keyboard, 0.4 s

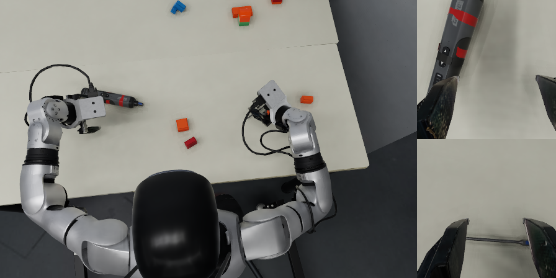R 145 819 331, -48 68 55, 75 -1 66, 45. L -290 808 294, 32 90 29, 18 24 -95, 65. Camera 880, 1 96 27, 100 -1 0

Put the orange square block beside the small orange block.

R> a117 f2 s23 k1 q35 l1 z5 L> a14 r7 s50 i7 q14 l31 z17
